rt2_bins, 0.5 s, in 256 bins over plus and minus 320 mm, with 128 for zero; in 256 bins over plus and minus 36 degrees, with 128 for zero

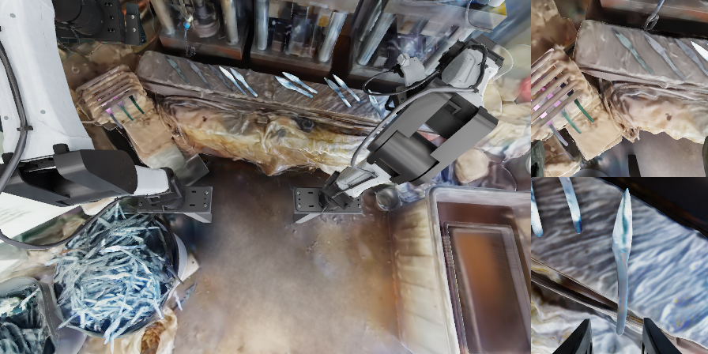R 256 -401 650, 33 7 -94, 32 -94 4, 32. L 273 278 831, 50 2 -87, 1 -100 -1, 98. Camera -136 -4 1216, 29 -5 -96, 0 -100 5

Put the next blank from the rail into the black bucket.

0 134 128 111 129 129 134 171 128 128 128 128 128 128 0
